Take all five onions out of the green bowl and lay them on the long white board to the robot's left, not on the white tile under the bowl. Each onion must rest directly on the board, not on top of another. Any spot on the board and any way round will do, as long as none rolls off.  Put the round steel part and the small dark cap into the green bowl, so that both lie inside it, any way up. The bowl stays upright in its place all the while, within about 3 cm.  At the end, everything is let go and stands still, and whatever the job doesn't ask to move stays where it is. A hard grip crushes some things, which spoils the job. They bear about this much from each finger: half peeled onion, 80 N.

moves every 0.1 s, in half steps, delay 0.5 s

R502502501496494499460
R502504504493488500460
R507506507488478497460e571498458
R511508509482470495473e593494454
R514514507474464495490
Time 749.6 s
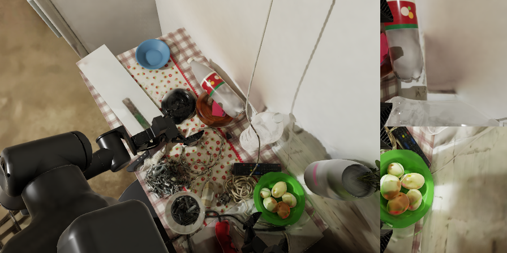C574 R573727228559558556568502427106e472677139 L511722324586523545545501411105e389675253

R513512513476460496500
R516512513476460496500
R516514508474460495500
R515514510474460495500
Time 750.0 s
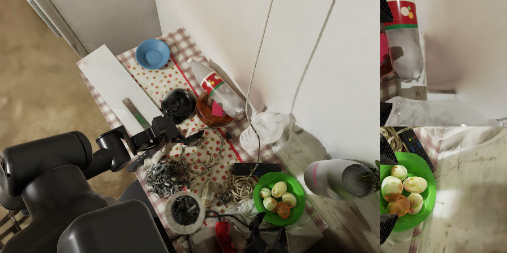C574 R573728229553562558576497435067e480676135 L511722324586523545545501411105e389675253

R515514510474460495500
R515514510474460495500
R518512509476460493500
R517514511474460495500
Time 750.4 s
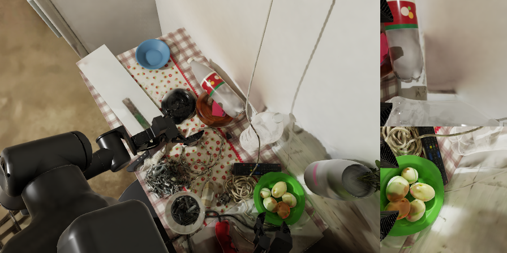C574 R574731231537571560590486460062e502674129 L511722324586523545545501411105e389675253

R517514511474460495500
R517512511476460493500
R517512511476460496500
R517514511476460496500
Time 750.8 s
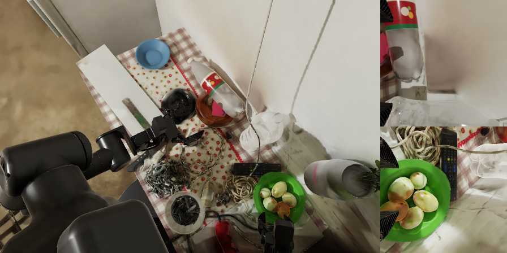C574 R576734233523580555597479490062e523667128 L511722324586523545545501411105e389675253

R521512509476462493500
R516514508474462495500
R514514514476460496500
R514512514479464496500
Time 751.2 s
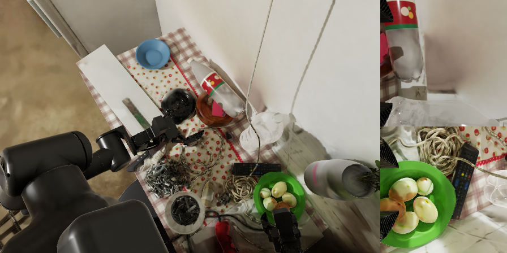C574 R578738235510589545595478522062e538661134 L511722324586523545545501411105e389675253

R515510510481468497500
R509506508485476497500
R510504507489486498500
R504502505496494499500
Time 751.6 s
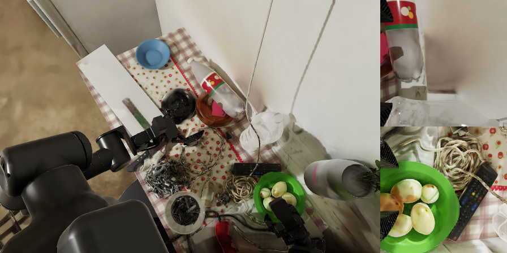C574 R580741236502596530584482552062e548657142 L511722324586523545545501411105e389675253

hold
hold
hold
R499516504
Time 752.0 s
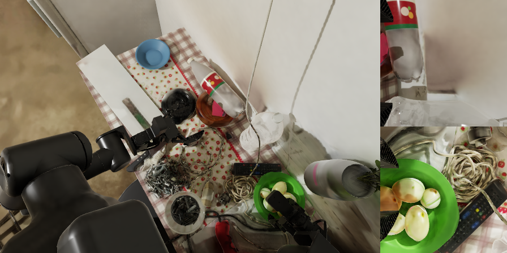C574 R582743238499598518571488569062e553656150 L511722324586523545545501411105e389675253

R497532508503498499500
R493546510
R493554507500498500500
R494552508
R496548507
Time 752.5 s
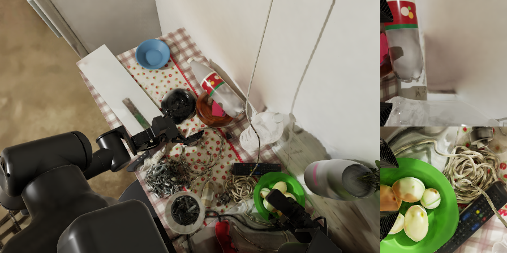C574 R582743238499599516570489571062e553656152 L511722324586523545545501411105e389675253

R498540503
R496534502
R496528502500500500489
R495526504500500500489
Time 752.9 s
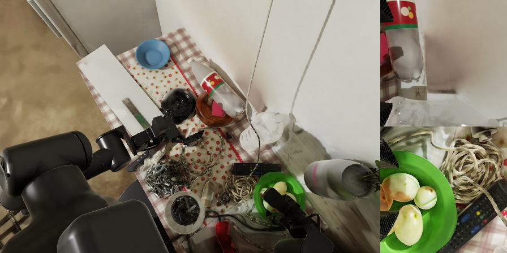C574 R582751241499598518569487572062e552659155 L511722324586523545545501411105e389675253

R497518501500500500460
R497510498499500502460
R498504499500500500460
R498504499500500500460
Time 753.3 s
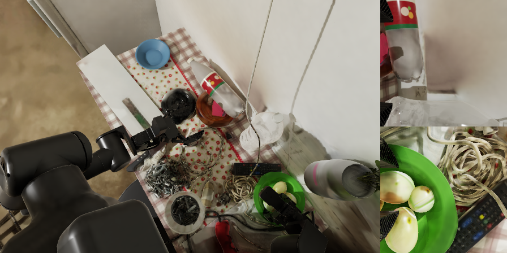C574 R582758242499598518569487572061e551662158 L511722324586523545545501411105e389675253

R497504498500500500460
R497504498500500500460
R497504498
R497504498
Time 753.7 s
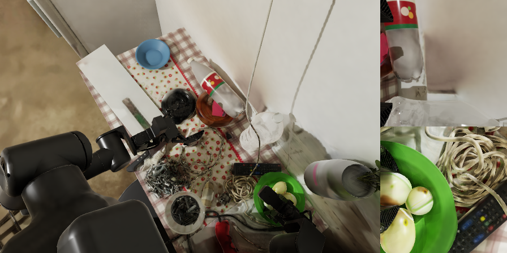C574 R582761242499598518568487572045e550663159 L511722324586523545545501411105e389675253

R497504498
R497504498
R497502498
R497502498
R497504498
R497504498
R497486498504504505490 L499496497493502500483
R497468498509510508490 L498490492486502500483
R497434501517518514490 L496478488476504501485e462478539
R493412503524524518490 L496470481466508501493e452472554
R465412513530528520490 L498464474462512503500
R432422522532530521490 L496462473458510501500
